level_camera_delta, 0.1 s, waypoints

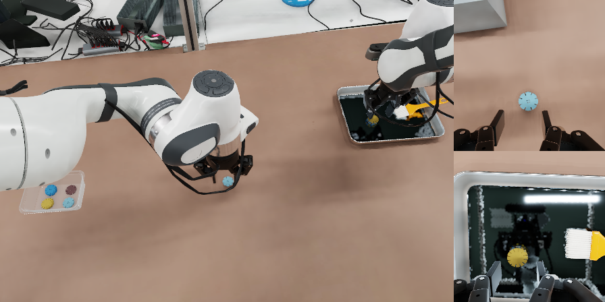R 401 753 576, 0 100 -2, 99 0 11, 50. L -37 757 382, 1 100 1, 100 -1 -1, 50. Camera 799, -4 85 52, 100 4 0

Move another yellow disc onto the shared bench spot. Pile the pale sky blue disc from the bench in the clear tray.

R495518505502499502501 L504520509499496501499
